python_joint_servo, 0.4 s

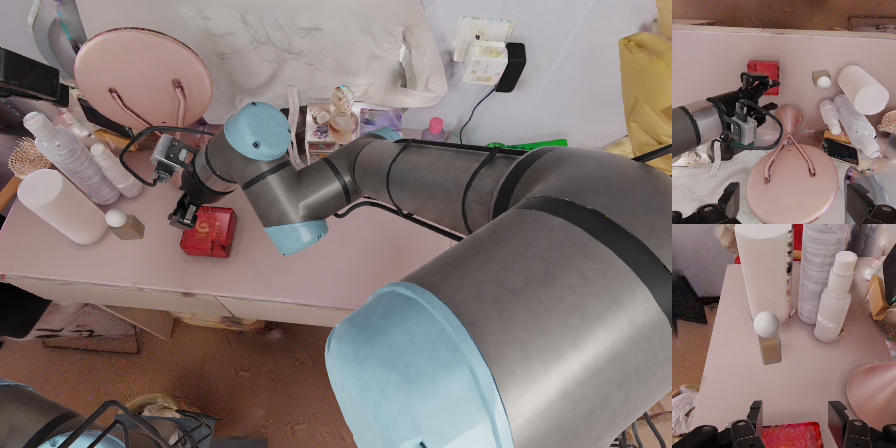R joints 126 -57 101 -163 -62 -220, 425 322 101, 6 62 -78, 99 -12 -1, 57. L joints 72 -126 112 -102 -83 -15, 371 358 432, 47 -2 -88, 2 100 -1, 88. Camera 74 4 771, 43 5 -90, 6 -100 -3
right.servo_j([2.195, -0.991, 1.770, -2.839, -1.080, -3.841])
right.gripper.move(0.057)
left.servo_j([1.253, -2.205, 1.948, -1.785, -1.444, -0.268])
left.gripper.move(0.088)

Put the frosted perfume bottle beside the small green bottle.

right.servo_j([2.271, -0.862, 1.558, -2.719, -1.020, -3.953])
